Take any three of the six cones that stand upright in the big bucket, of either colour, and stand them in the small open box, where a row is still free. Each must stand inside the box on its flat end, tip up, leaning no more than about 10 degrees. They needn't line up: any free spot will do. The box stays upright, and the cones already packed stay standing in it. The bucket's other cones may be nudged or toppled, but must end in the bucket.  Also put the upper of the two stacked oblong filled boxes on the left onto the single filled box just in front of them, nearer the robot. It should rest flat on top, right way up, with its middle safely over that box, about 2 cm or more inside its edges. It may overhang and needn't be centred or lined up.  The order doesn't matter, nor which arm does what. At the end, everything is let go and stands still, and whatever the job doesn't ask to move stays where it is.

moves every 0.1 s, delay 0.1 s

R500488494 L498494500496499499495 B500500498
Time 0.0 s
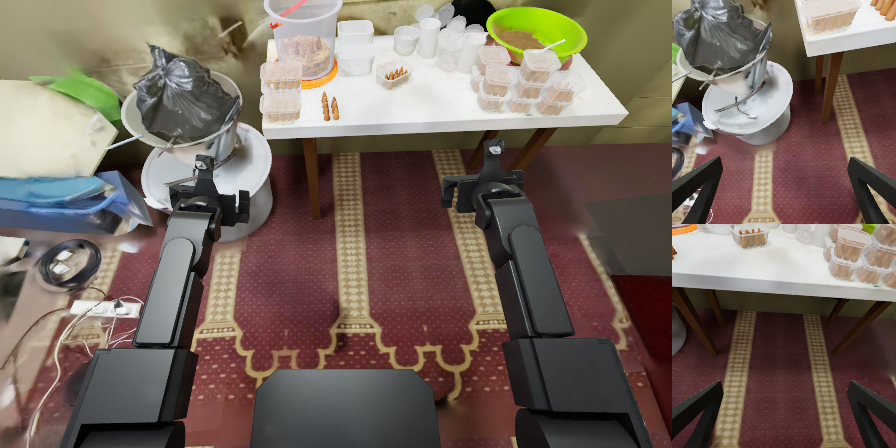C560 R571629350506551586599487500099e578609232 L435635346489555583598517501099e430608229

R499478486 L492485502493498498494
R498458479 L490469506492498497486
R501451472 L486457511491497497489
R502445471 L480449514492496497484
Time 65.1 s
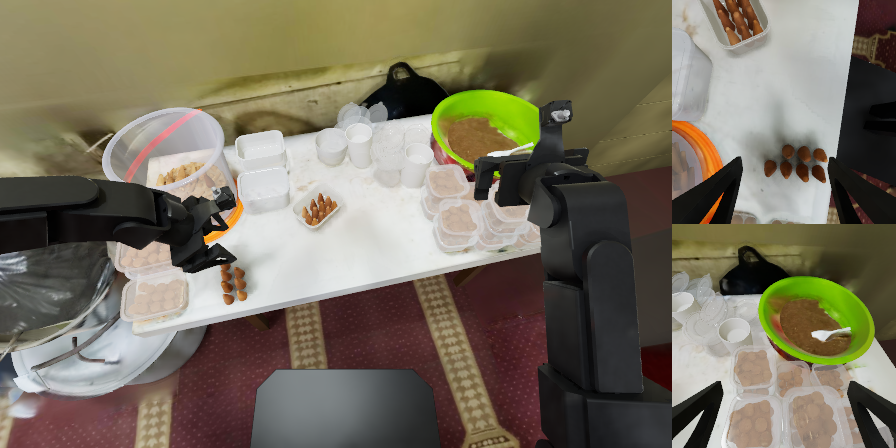C560 R575594331505552585599488501099e586605222 L453624306543588518538500408067e384530267

L468501493502503494510
L453503495503500496506
L458505497
L463506496501499499510
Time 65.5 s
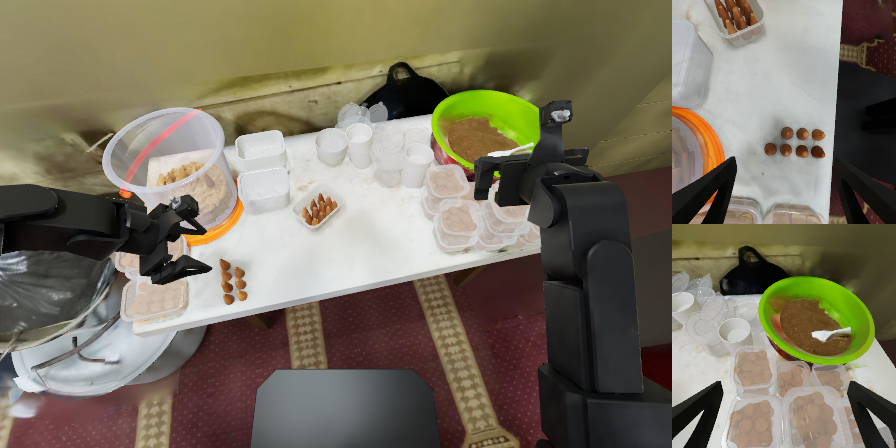C560 R575594331505552585599488501099e586605222 L443624303552584518534499406076e380527260

L465503494502503495510
L452505495502500497506
L459505498e492499483
L462505497501499499510e494501486
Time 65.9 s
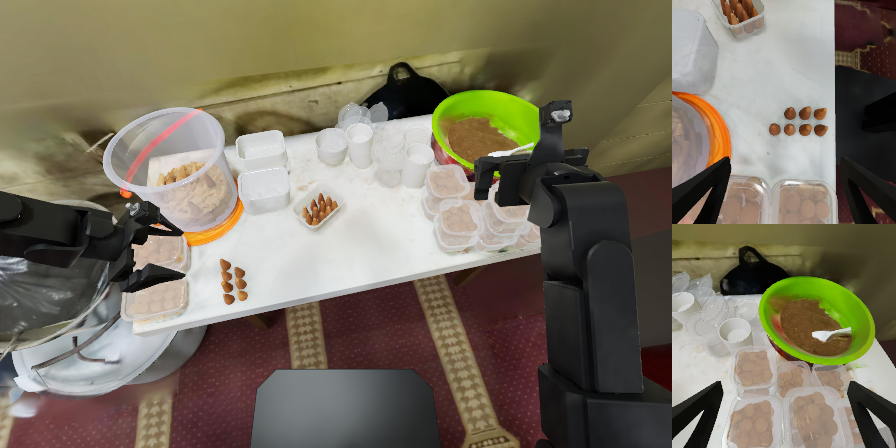C560 R575594331505552585599488501099e586605222 L432624301559579517530499405085e377525256

L464501499503502494510
L450502503503500496506
L459503503
L463506506500497502505
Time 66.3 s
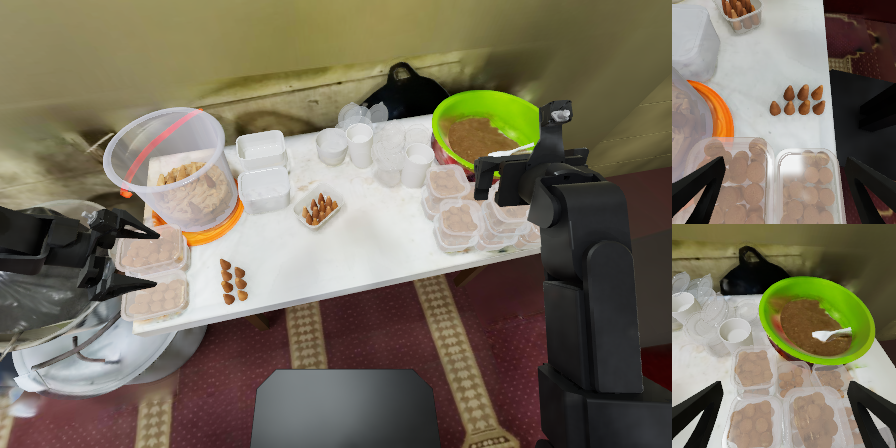C560 R575594331505552585599488501099e586605222 L420625300567572517525499403094e376526253

L469504507501500499505
L465507511
L474507510501500501500
L485505507
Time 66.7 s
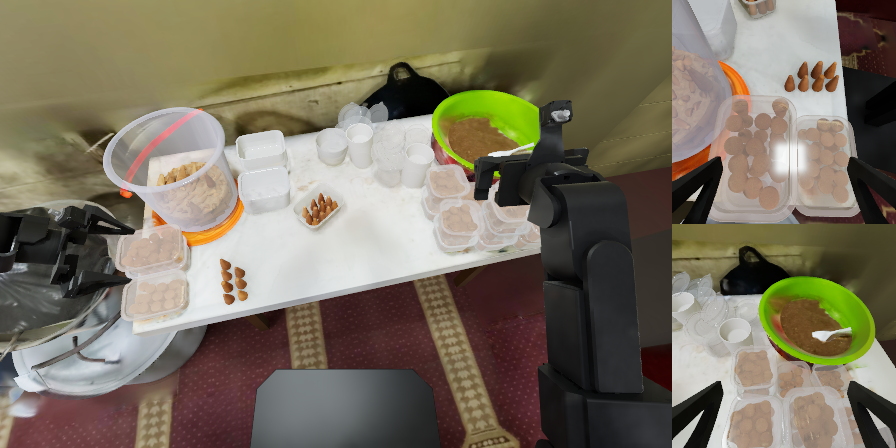C560 R575594331505552585599488501099e586605222 L409625302568571518526500403098e377526254

L486506506
L488505505
L489505506
L491504506
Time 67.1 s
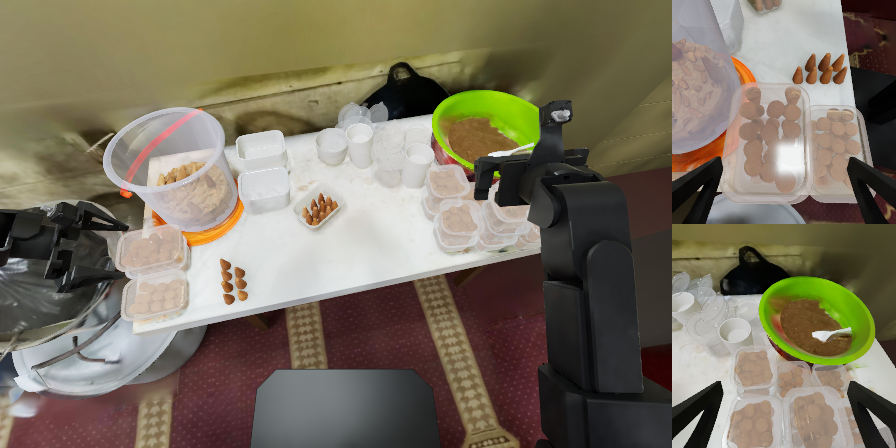C560 R575594331505552585599488501099e586605222 L405627305568571519526500403098e378528257

L491503505
L491503506
L492503506
L493503506
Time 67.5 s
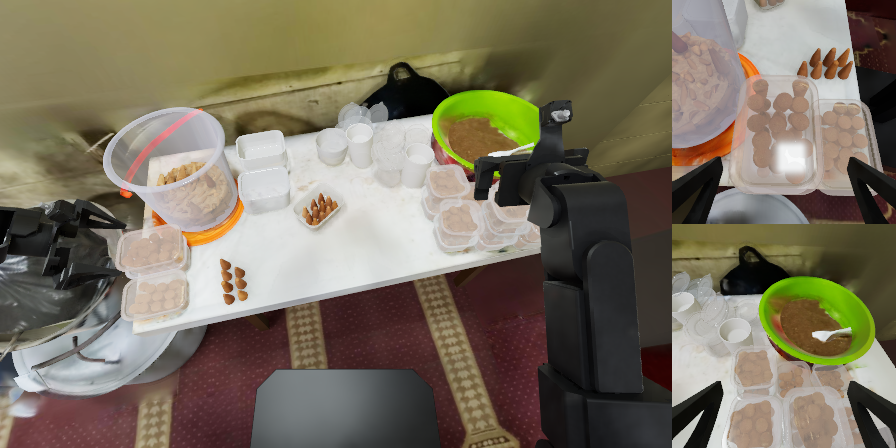C560 R575594331505552585599488501099e586605222 L402628307568571518526500403098e379529259

L495501503
L496501501
L498500501
L497500501
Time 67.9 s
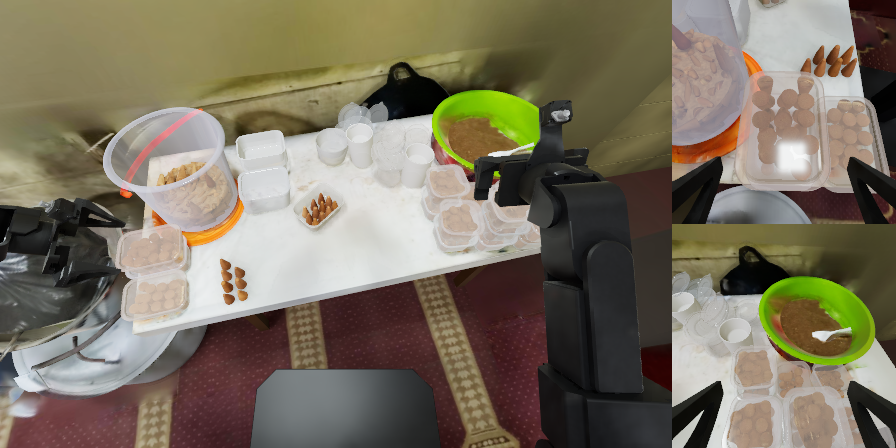C560 R575594331505552585599488501099e586605222 L401628307568571519526500404098e380530260

L498500501
L498500501
hold
hold
hold
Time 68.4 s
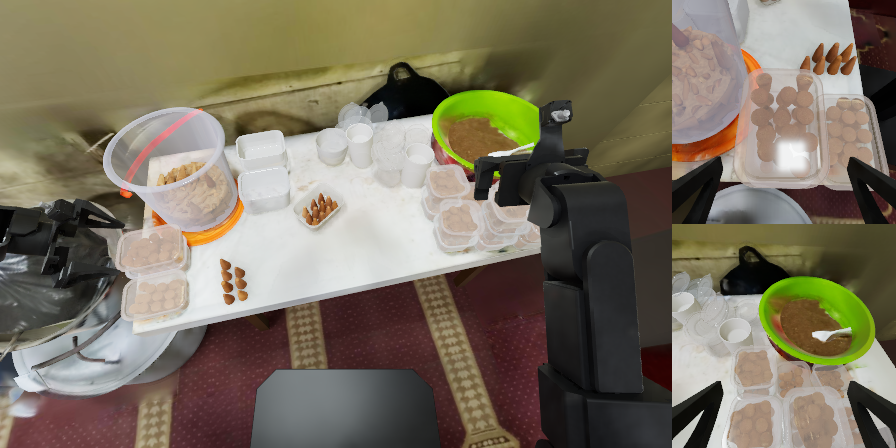C560 R575594331505552585599488501099e586605222 L401628307568571518526500403098e380530260

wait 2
L505504503
L509509505
L515515506
L516518504
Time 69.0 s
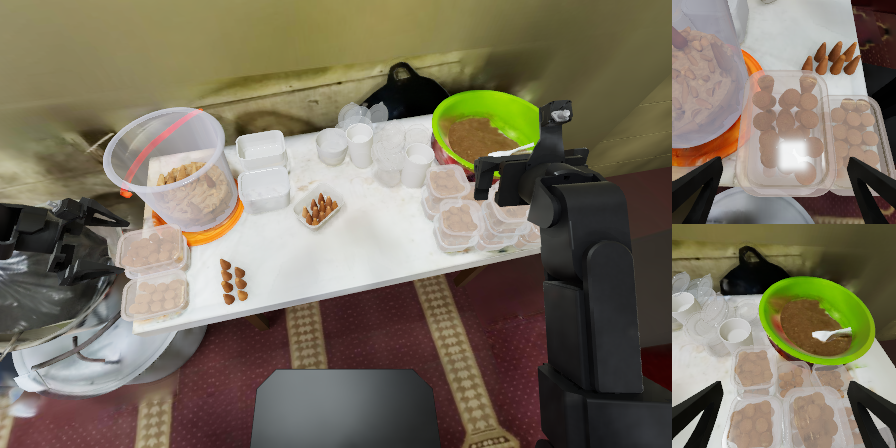C560 R575594331505552585599488501099e586605222 L403630309567572518525501403098e381531262

L510515498
L507511498
L505510500
L505508499
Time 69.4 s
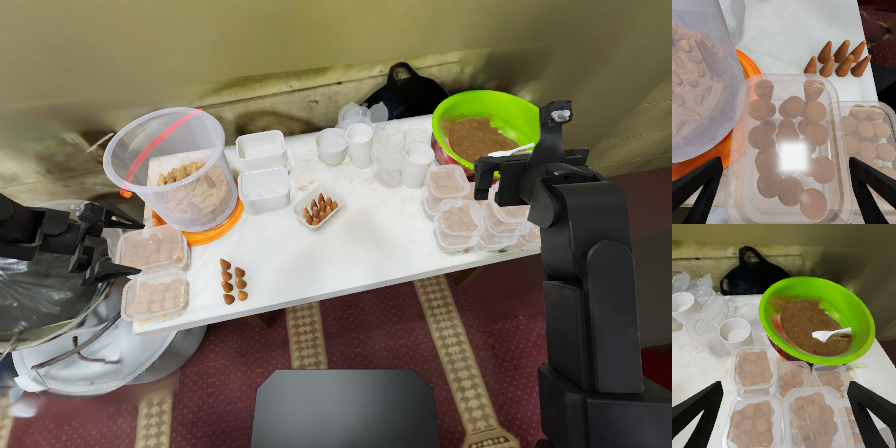C560 R575594331505552585599488501099e586605222 L407635310567572517524501403098e383534264

L505505499
L502502500
L501502499499498498495
L501502498499498498495
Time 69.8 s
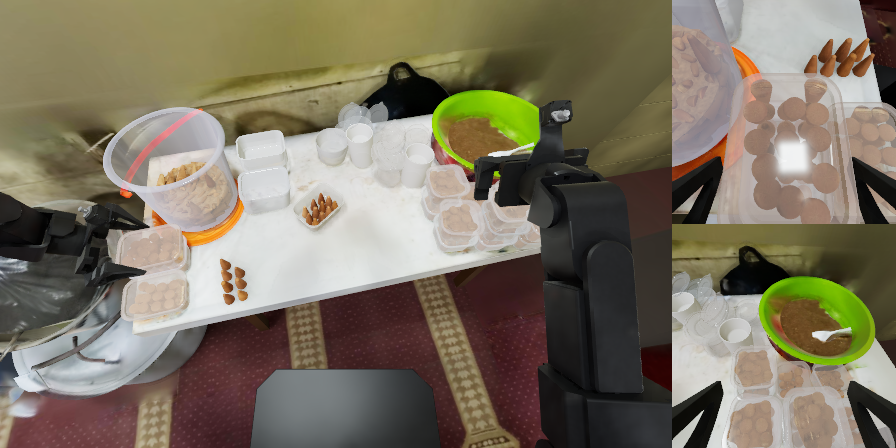C560 R575594331505552585599488501099e586605222 L408636310567572517524500403098e384536265

L501502499500498499490
L502502498500499499490
L502501497499499498490
L501501497499499499490
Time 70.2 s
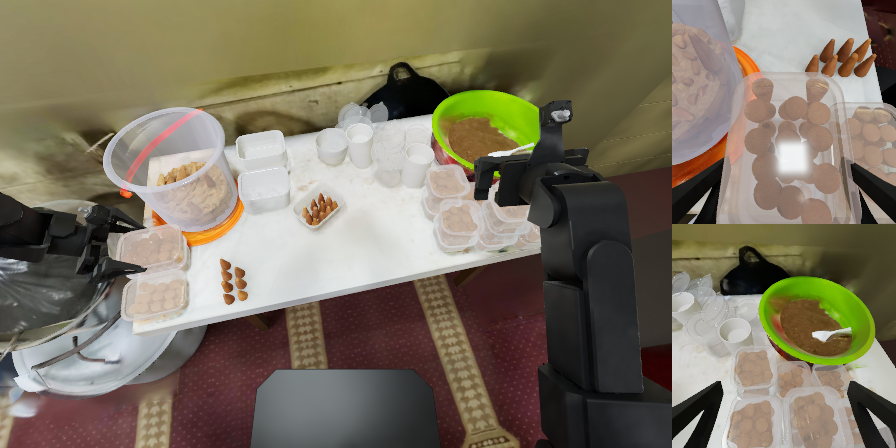C560 R575594331505552585599488501099e586605222 L408637310568572517525500403084e384536265

L500501500500499500490
L500500499500500500491
L500500498500500500495
L500500499500500500495
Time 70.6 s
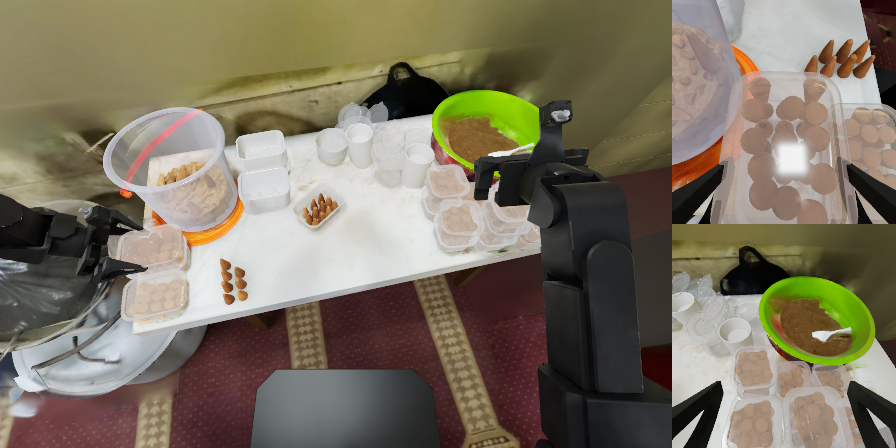C560 R575594331505552585599488501099e586605222 L408637310568571517526499403079e384536265

L499496498500500500495
L499493497500500500505
L502488496
L501483496
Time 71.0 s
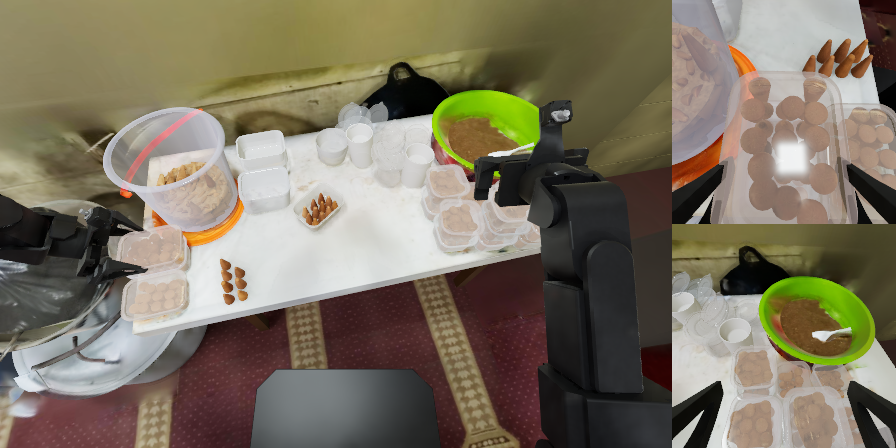C560 R575594331505552585599488501099e586605222 L408637309568572517525499403079e383536265

L499485499
L499488506
L500490510
L501490510
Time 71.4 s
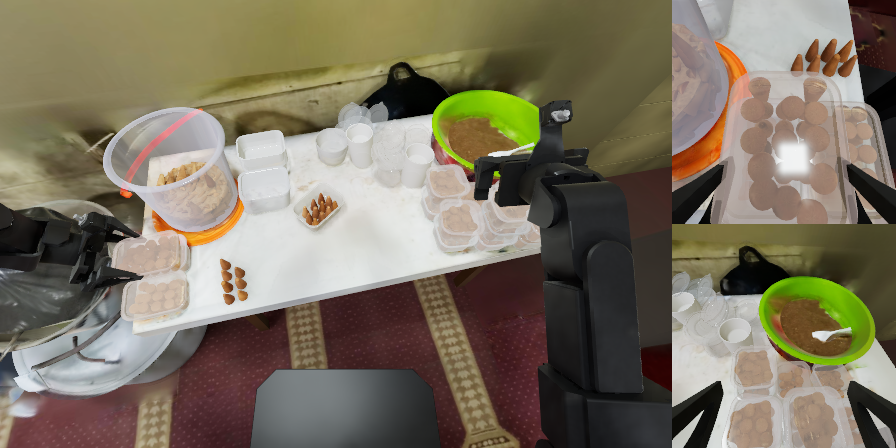C560 R575594331505552585599488501099e586605222 L408636305568572515525497403079e382534262

L500491510
L500490510
L499493507
L499496502
L499498500
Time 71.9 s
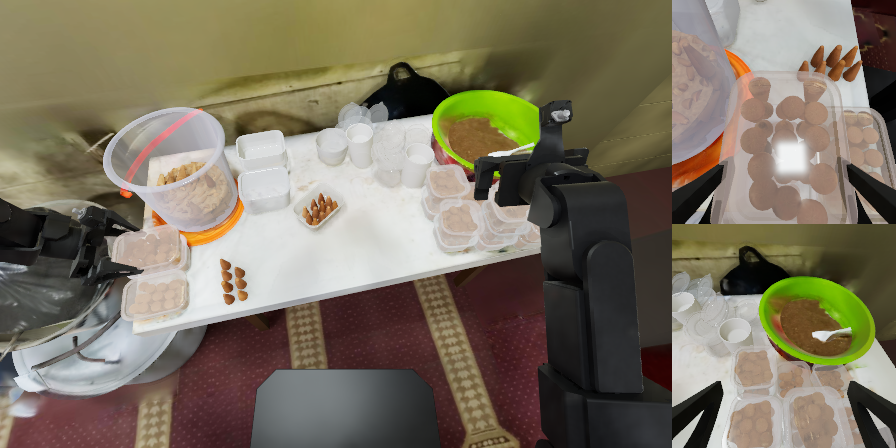C560 R575594331505552585599488501099e586605222 L409634307568572517525499403079e382533262

hold
hold
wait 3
L501499488
L503498475
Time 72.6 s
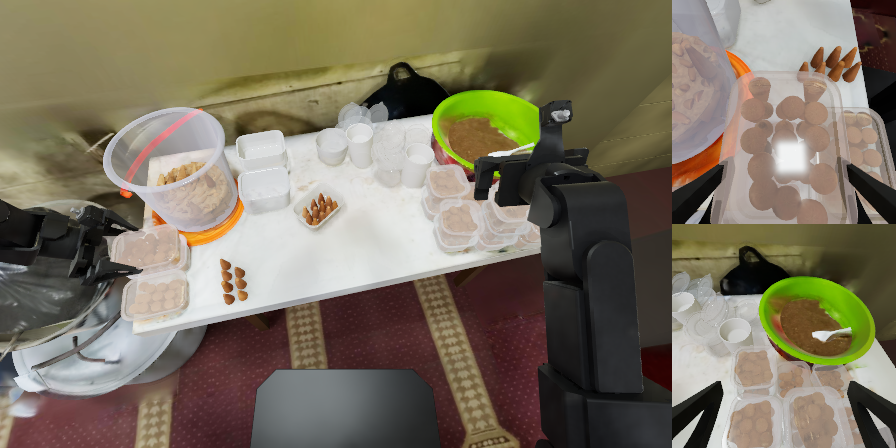C560 R575594331505552585599488501099e586605222 L409633307568571517525499403079e381532261

L504499464
L505503463
L507507463497501499500
L506507474497501499500
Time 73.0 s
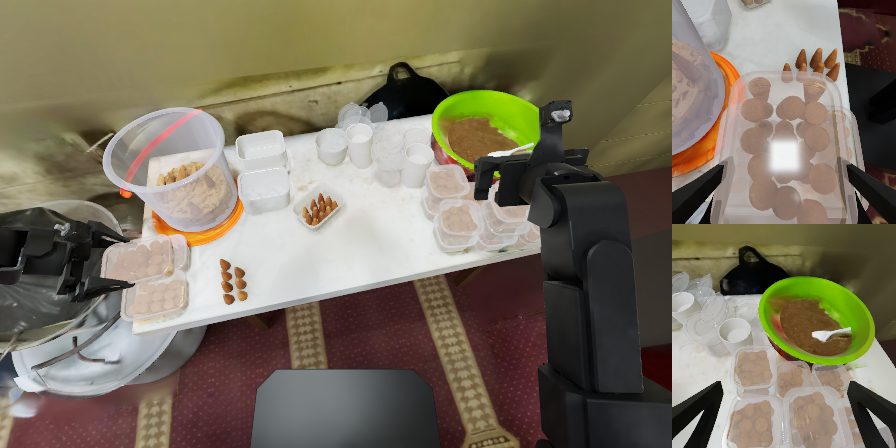C560 R575594331505552585599488501099e586605222 L409631299568571520526502403079e377529254

L505508478497501499500
L503510479
L502510476497500500500
L500510478497500500500
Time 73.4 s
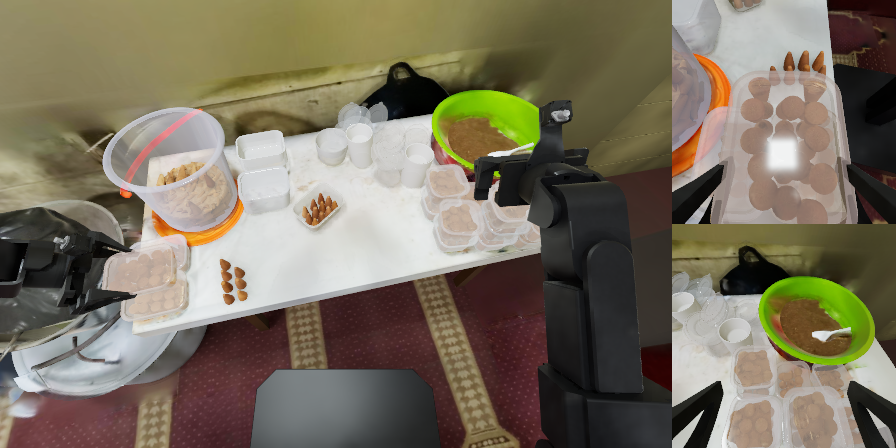C560 R575594331505552585599488501099e586605222 L411631294568570520526502403079e376528251

L500509483496500500500
L500511487497501501500
L501512489
L501516488497501500500
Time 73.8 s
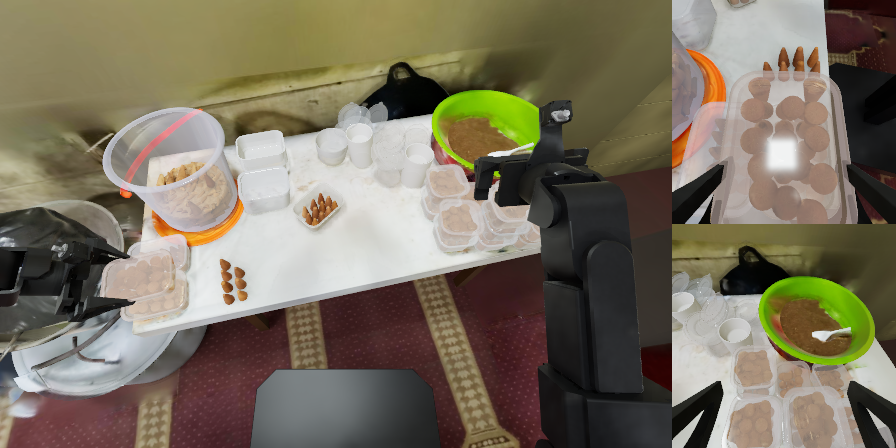C560 R575594331505552585599488501099e586605222 L411632292568570520526502404079e376528250

L501517488496501500500
L500516490497501501500
L502513492
L502511491497501501500
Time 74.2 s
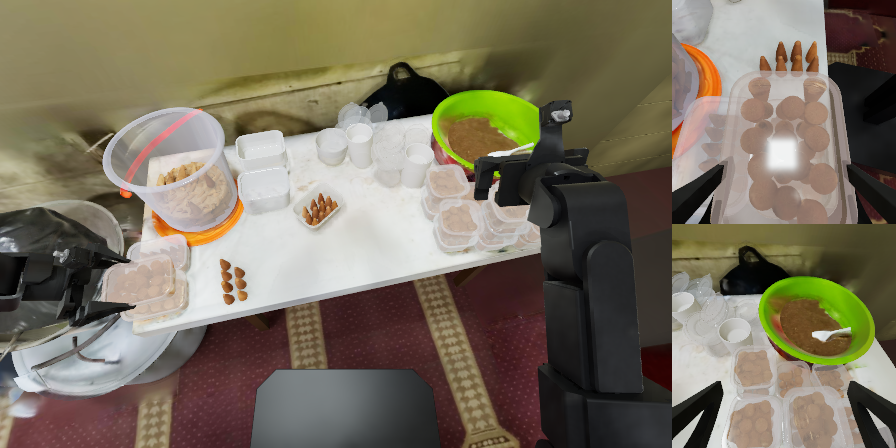C560 R575594331505552585599488501099e586605222 L410634291568570520527502404079e376529251

L502510491497501501500
L502509492
L503509492
L503509492
L502507494
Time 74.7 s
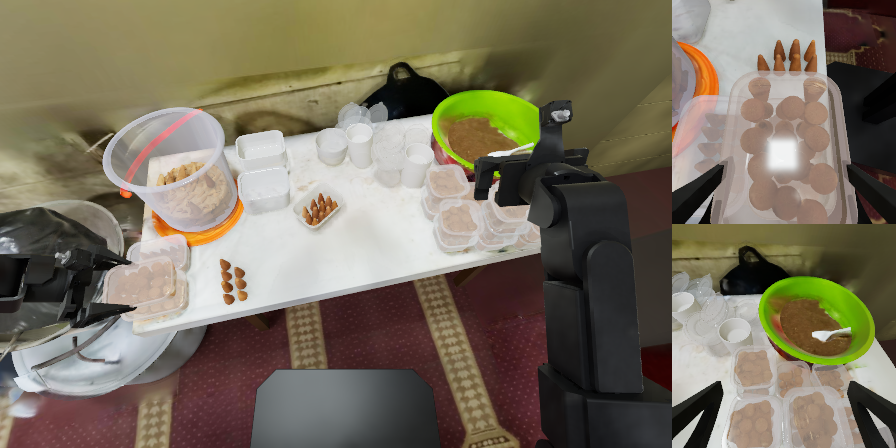C560 R575594331505552585599488501099e586605222 L411635290568571519526501404079e376530251

L500504497
L499502499
L500502499
hold
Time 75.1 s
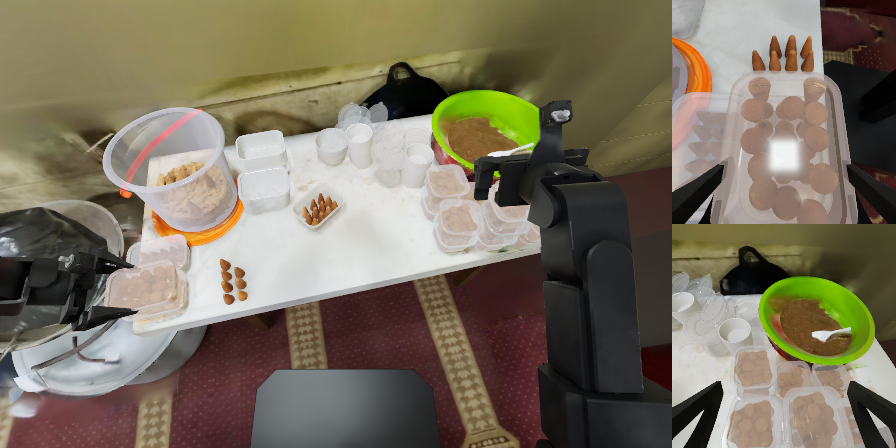C560 R575594331505552585599488501099e586605222 L411636289568571518526500403079e376531251

hold
hold
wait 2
L500500499500501500521
L500500499500501500521
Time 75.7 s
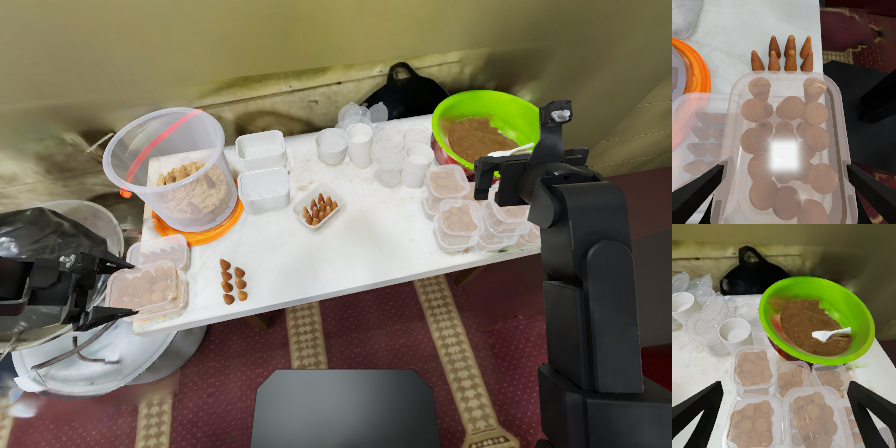C560 R575594331505552585599488501099e586605222 L411637289568571518526500403082e376531252

L499500500500500500514
hold
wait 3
L495494500
L491488500
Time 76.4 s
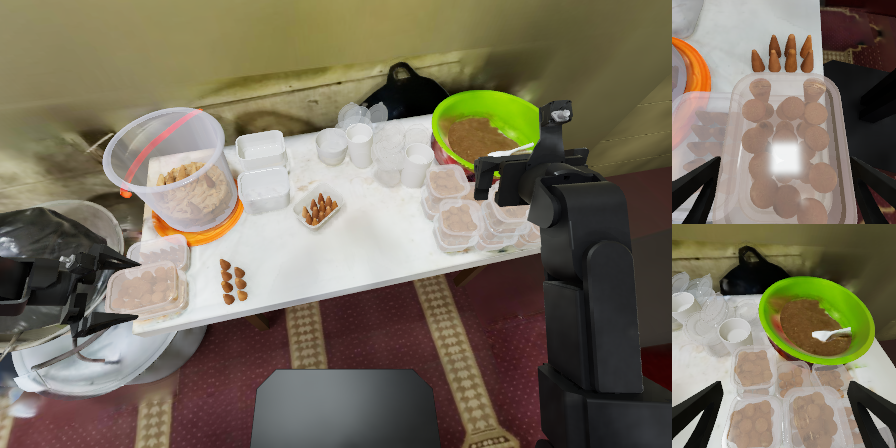C560 R575594331505552585599488501099e586605222 L411637289568571518526499403098e376530251

L482477499
L474467500
L471457501503498501500
L477454500
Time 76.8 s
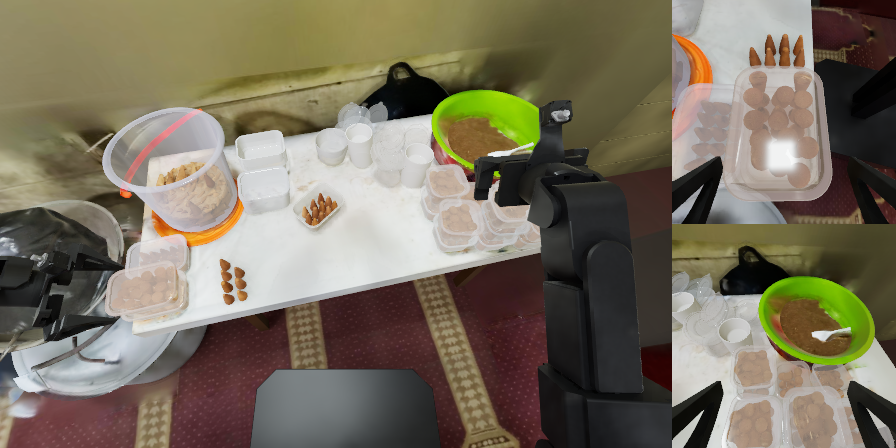C560 R575594331505552585599488501099e586605222 L404630285568572515525496403098e374526247

L489467504504499499500
L497484507504499499500
L503494503
L503495504
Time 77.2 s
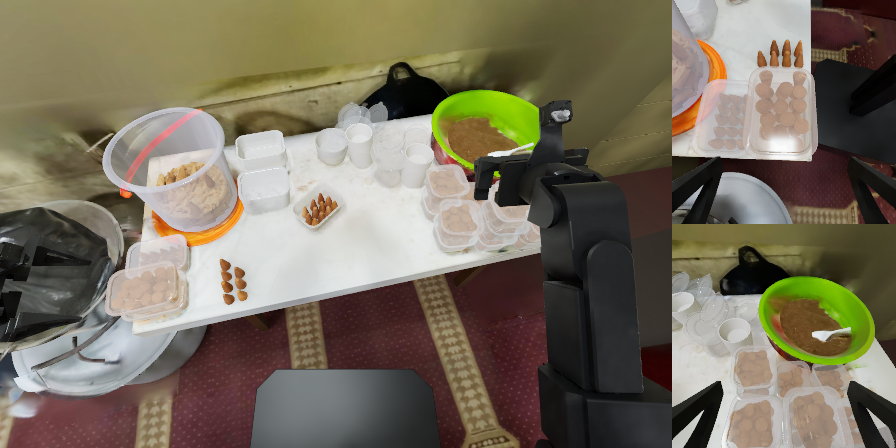C560 R575594331505552585599488501099e586605222 L399621285567572517527498404098e372519241

L503495504
L503495504
L502495504
L501496503
L500498503
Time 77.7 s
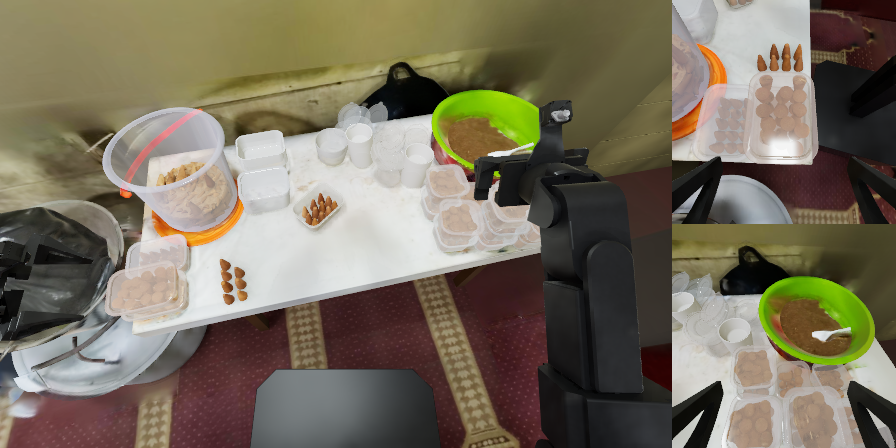C560 R575594331505552585599488501099e586605222 L400621285568571517526498403098e372519241

hold
hold
hold
hold
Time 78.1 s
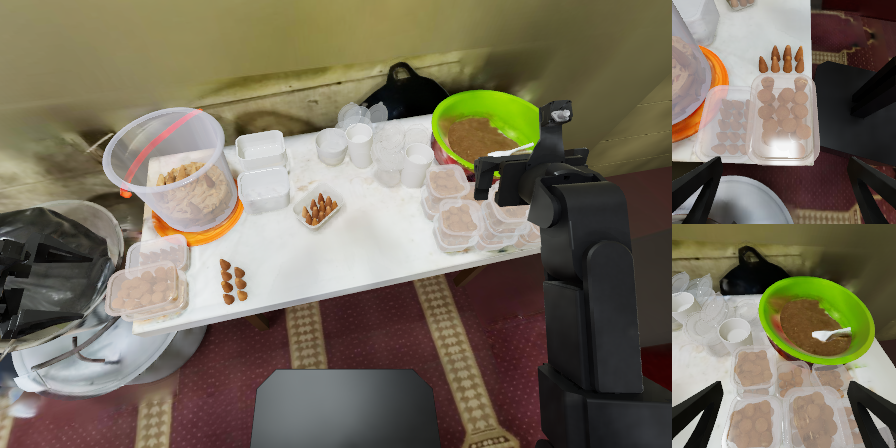C560 R575594331505552585599488501099e586605222 L400620286568571517526499403098e372519241

hold
hold
hold
hold
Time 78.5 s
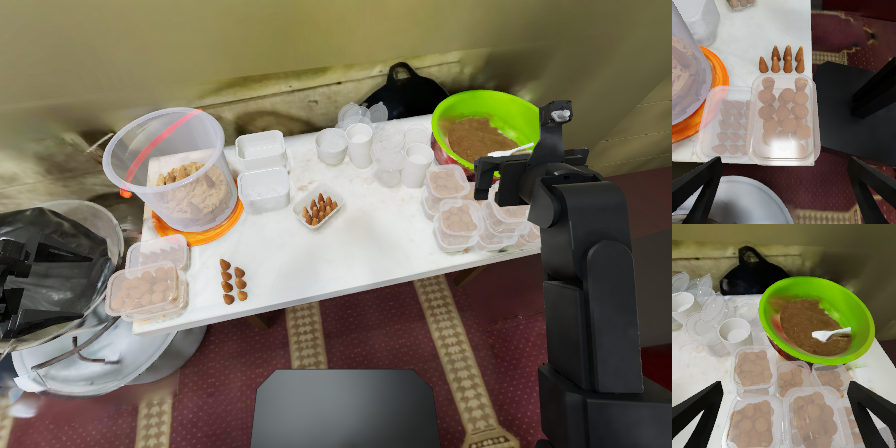C560 R575594331505552585599488501099e586605222 L400620286568571517526499403098e372519241

hold
hold
hold
hold
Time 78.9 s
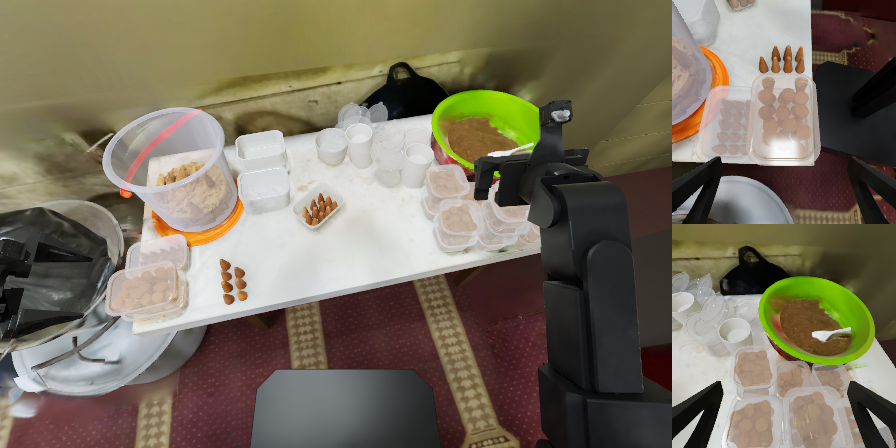C560 R575594331505552585599488501099e586605222 L400620286568571517526499403098e372519241

done
